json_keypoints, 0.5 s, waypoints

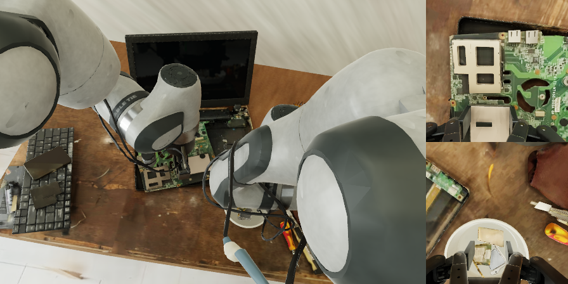R 379 -145 33, -1 0 -100, -66 -75 0, 47. L 454 57 22, 0 1 -100, 94 35 1, 53. Camera 4 -22 845, 55 0 -83, 11 -99 8
{"right": {"points": [379.6, -145.7, 153.2, 400.7, -119.9, 33.1, 356.7, -170.5, 33.2]}, "left": {"points": [453.9, 56.1, 141.8, 488.5, 70.3, 22.1, 420.3, 44.5, 21.5]}}

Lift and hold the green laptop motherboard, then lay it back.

{"right": {"points": [379.7, -145.7, 153.2, 400.4, -120.2, 33.1, 357.0, -170.2, 33.3]}, "left": {"points": [454.0, 55.9, 160.8, 470.0, 63.4, 41.0, 438.8, 51.3, 40.7]}}
